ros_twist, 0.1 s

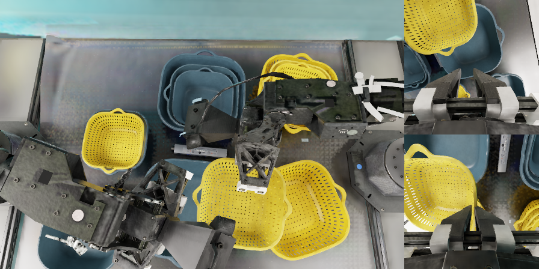R -20 -89 177, -21 1 -98, 97 -12 -21, 2. L -117 52 225, 4 -22 -98, -91 40 -13, 22. Camera -129 12 716, 29 -2 -96, 2 -100 3

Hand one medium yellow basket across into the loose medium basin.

right_twist: {linear: {x: 0.004, y: 0.074, z: 0.005}, angular: {x: 0.02, y: 0.00, z: -0.34}}
right_gripper: {position: 0.000}
left_twist: {linear: {x: -0.070, y: -0.029, z: 0.021}, angular: {x: -0.10, y: -0.08, z: 0.13}}
left_gripper: {position: 0.022}
